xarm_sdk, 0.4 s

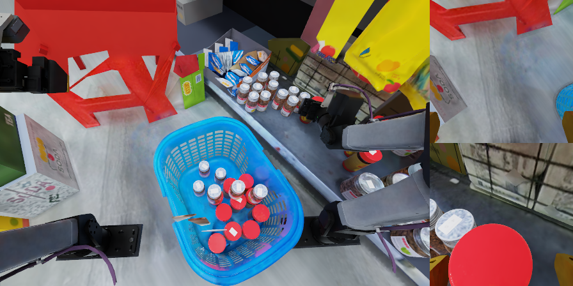R 403 -401 212, 84 -31 -44, -35 -94 0, 79. L 277 351 435, 47 0 -88, -2 -100 -1, 93. Camera -13 8 694, 49 -4 -87, -4 -100 2
right.set_servo_cartesian([402.5, -400.7, 211.6, -179.4, -64.0, -20.9])
right.set_gripper_position(726)
left.set_servo_cartesian([277.0, 350.6, 434.9, -179.4, -28.2, -1.2])
left.set_gripper_position(850)

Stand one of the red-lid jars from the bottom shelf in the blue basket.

right.set_servo_cartesian([406.5, -396.4, 212.3, -180.3, -64.4, -18.1])
right.set_gripper_position(729)
left.set_servo_cartesian([276.9, 350.7, 435.0, -179.4, -28.2, -1.2])
